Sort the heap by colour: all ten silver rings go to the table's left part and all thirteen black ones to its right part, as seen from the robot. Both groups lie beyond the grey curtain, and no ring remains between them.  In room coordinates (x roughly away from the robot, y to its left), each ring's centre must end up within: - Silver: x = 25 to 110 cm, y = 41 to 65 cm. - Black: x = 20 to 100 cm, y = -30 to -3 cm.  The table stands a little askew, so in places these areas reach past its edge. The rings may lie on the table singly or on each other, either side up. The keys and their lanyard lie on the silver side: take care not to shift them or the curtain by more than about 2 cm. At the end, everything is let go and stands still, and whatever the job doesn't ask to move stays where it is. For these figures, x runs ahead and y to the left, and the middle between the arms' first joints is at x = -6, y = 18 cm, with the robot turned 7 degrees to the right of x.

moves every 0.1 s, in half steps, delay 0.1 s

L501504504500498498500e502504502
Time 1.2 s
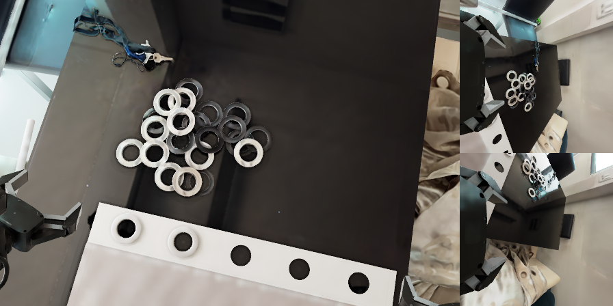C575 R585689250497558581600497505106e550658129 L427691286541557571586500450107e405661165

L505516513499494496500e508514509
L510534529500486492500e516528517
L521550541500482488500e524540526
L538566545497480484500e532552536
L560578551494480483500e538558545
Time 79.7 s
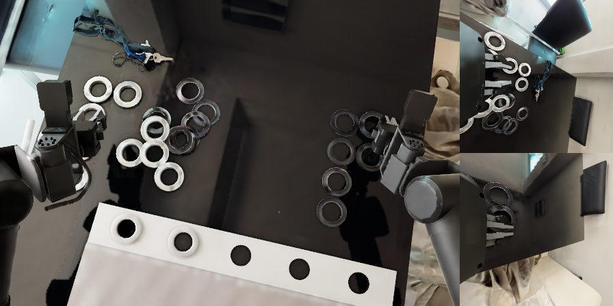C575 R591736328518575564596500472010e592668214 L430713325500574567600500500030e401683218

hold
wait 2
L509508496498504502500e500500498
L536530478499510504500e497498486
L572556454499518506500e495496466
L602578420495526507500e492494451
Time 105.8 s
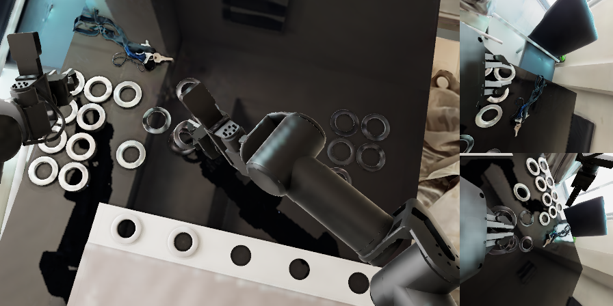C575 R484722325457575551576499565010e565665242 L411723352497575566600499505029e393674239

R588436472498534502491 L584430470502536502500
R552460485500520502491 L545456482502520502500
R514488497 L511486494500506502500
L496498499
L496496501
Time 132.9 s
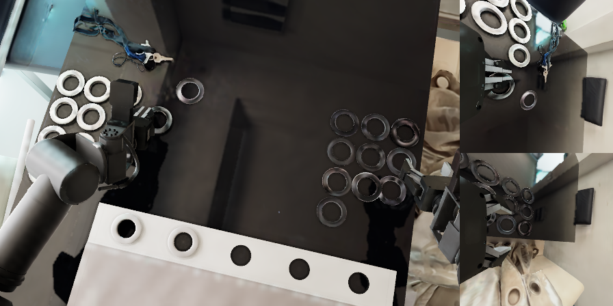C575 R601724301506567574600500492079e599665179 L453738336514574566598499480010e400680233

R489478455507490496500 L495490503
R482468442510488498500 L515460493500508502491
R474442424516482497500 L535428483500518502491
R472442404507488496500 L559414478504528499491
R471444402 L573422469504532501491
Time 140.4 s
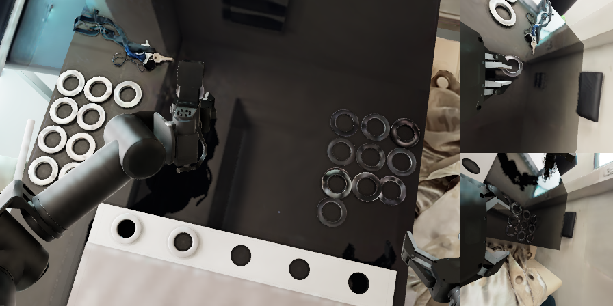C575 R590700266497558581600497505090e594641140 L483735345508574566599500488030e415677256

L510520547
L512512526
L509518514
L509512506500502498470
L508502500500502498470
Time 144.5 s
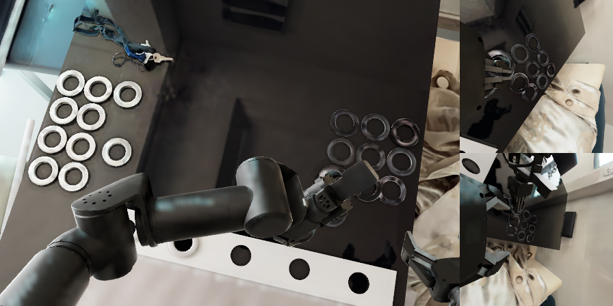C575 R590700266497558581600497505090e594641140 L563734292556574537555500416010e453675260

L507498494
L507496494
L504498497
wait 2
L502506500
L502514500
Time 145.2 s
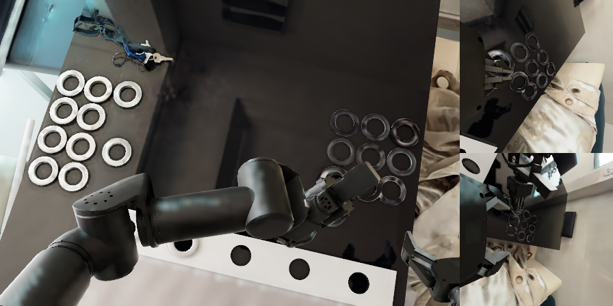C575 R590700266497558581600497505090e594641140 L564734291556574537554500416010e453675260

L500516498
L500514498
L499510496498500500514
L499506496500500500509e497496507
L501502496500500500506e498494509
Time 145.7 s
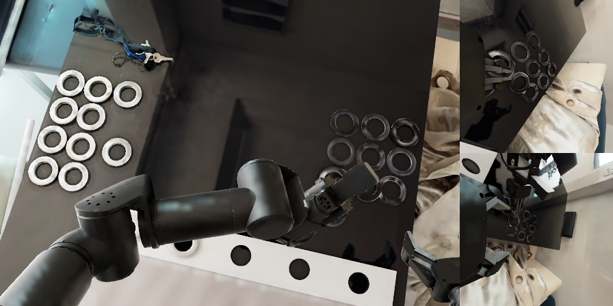C575 R590700266497558581600497505090e594641140 L565736291556574537554500416015e454675260

L496502503
L493504506
L495504503
L494488501
L494472501
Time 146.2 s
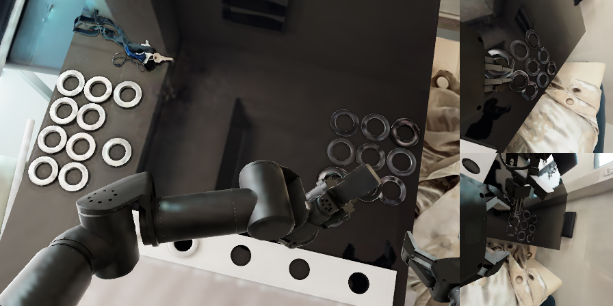C575 R590700266497558581600497505090e594641140 L565736291556574537554500416018e453674261

L476442503503492495540
L456422505507484493540
L428426499506476491540
L415432493508472488540e413520485
L404438491508470488529e410516482
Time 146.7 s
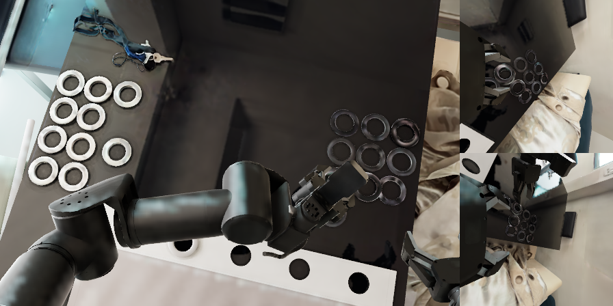C575 R590700266497558581600497505090e594641140 L554720292553569549566502425068e442677260

L406438491510472490515
L408438488510472488500
L406436491510470488500
L404438491507478493500
L407436493505486495500
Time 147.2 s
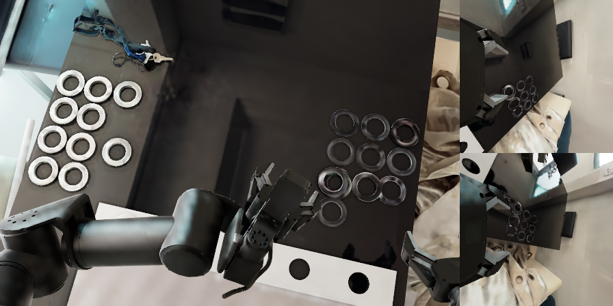C575 R590700266497558581600497505090e594641140 L529703291544559568584501446090e422680253

L444462497501492496500
L485490497e487502488
hold
hold
L504496497
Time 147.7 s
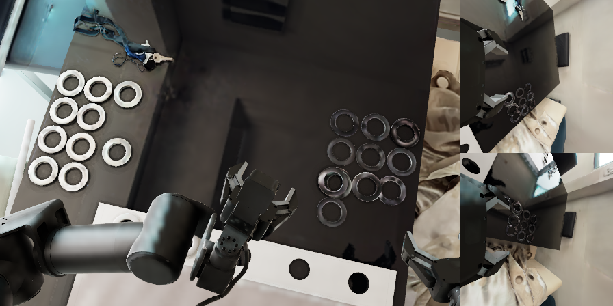C575 R590700266497558581600497505090e594641140 L519697291541558571587500450090e414679251

L504496497
L504498497
L504498497
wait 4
L502498500e500502498
L505492503501500496500e501504494
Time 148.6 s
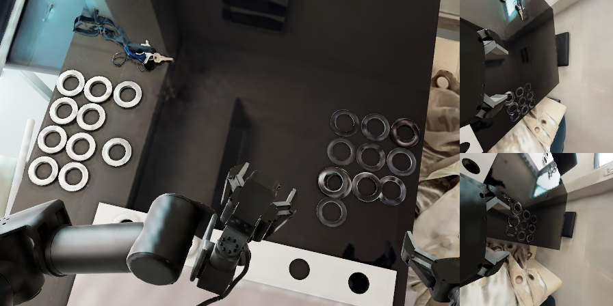C575 R590700266497558581600497505090e594641140 L520697290541557571586499450090e414680250

L509484506500502488500e499508484
L514476507498502482500e499512476
L513468514498500480500e501516467
L510460518497500476500e502518461
L501456526499500474500e499518453
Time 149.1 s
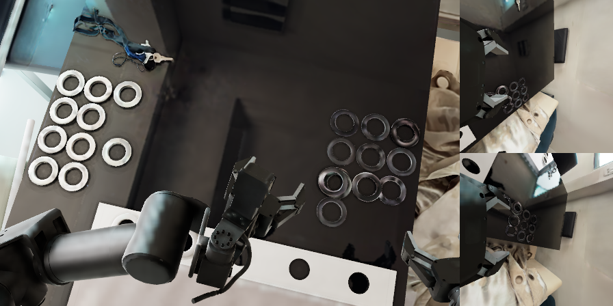C575 R590700266497558581600497505090e594641140 L523690292551552569584487448090e414682245

L490454533501498473500e497518445
L479454539503496473500e497518437
L464458544505494473500e496516429
L447464548505492476500e492514424
L428472548506492480500e492510420
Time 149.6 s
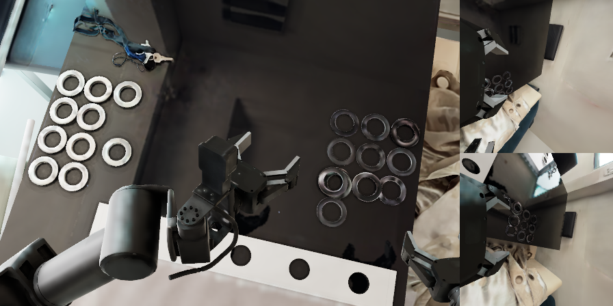C575 R590700266497558581600497505090e594641140 L519678301561535571579468447090e413686230

L412482547507490486500e491504416
L396494542507488493500e488498413
L385504534507490496500e488492411
L374516524507490503500e487486407
L366528511504488509500e486480405
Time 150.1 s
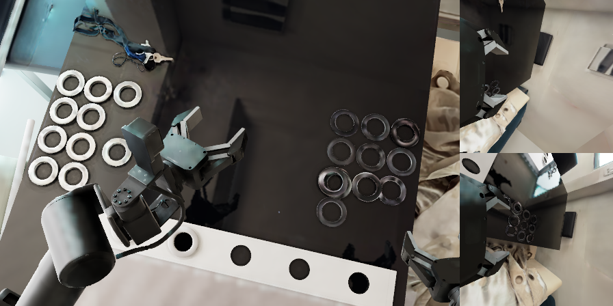C575 R590700266497558581600497505090e594641140 L496674311560523576578464449090e411686209

L363532498503490516500e485472407
L362536486502494520500e485466409
L364540473499496523500e486460413
L368542462495496526500e487456417
L376540452494496528500e490452422
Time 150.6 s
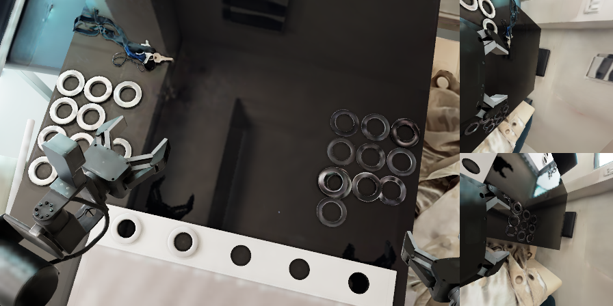C575 R590700266497558581600497505090e594641140 L463681308554529579584478451090e407679186

L385536446490498529500e491452428
L395532444487500527500e491452438
L405524446489502527500e493454446
L418520448488502523500e494456452
L431516451488500519500e496460460
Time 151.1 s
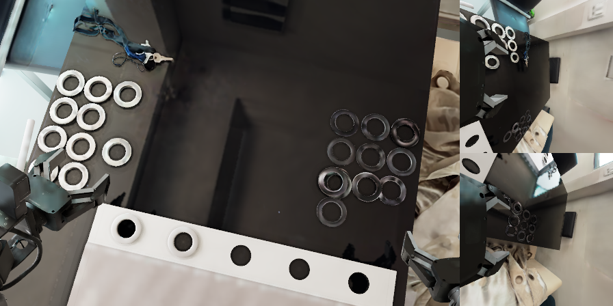C575 R590700266497558581600497505090e594641140 L437688294546547575587494450090e405668171

L442512459489500517500e498466470
L461508469493502514500e497476478
L476506483496500509500e500486488
L490502492e499494494
L497500496
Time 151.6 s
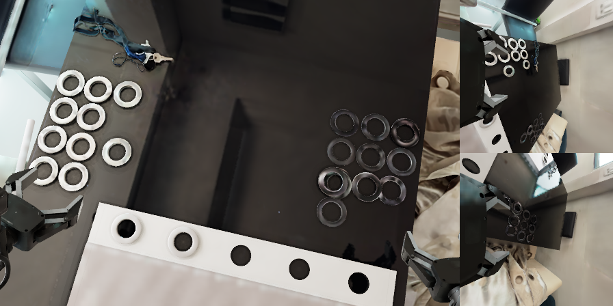C575 R590700266497558581600497505090e594641140 L427691286541557571586500450090e405661164

hold
hold
hold
hold
hold
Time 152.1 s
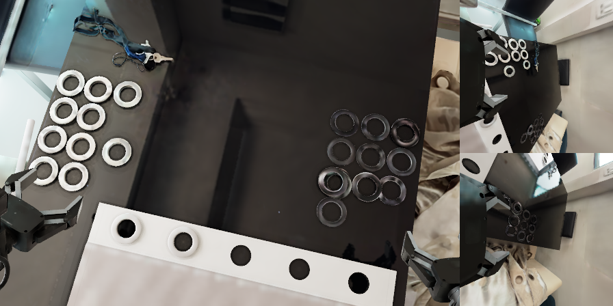C575 R590700266497558581600497505090e594641140 L427690286541557571586500450090e405661164

hold
hold
hold
hold
hold
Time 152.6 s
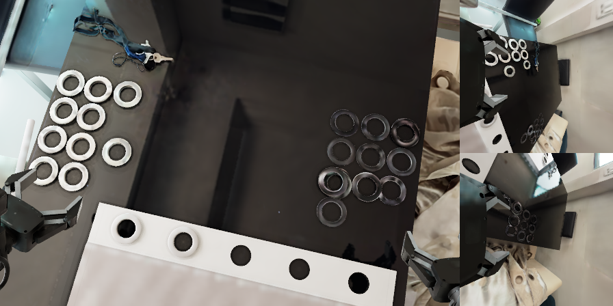C575 R590700266497558581600497505090e594641140 L427691286541557571587500450090e405661164

hold
hold
hold
hold
hold
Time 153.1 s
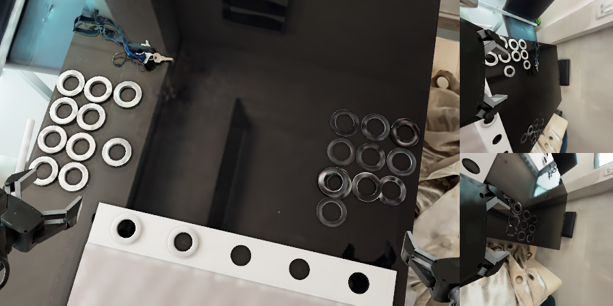C575 R590700266497558581600497505090e594641140 L427691286541557571587500450090e405661164

done
